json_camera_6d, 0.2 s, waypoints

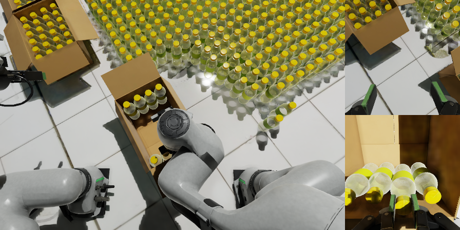R 18 120 729, 4 30 95, 87 -49 12, 30. L -467 -127 607, 3 -21 98, 100 -1 -4, 91. Camera 929, -4 -28 -96
{"right": {"position": [0.018, 0.120, 0.729], "rotation": [-0.499, -0.820, 0.280, 0.866, -0.486, 0.119], "gripper": 0.030}, "left": {"position": [-0.467, -0.127, 0.607], "rotation": [-0.019, -0.977, -0.213, 0.999, -0.012, -0.035], "gripper": 0.091}}

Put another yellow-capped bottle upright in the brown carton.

{"right": {"position": [0.019, 0.127, 0.754], "rotation": [-0.484, -0.833, 0.267, 0.874, -0.474, 0.105], "gripper": 0.000}, "left": {"position": [-0.467, -0.127, 0.607], "rotation": [-0.019, -0.977, -0.213, 0.999, -0.011, -0.035], "gripper": 0.091}}
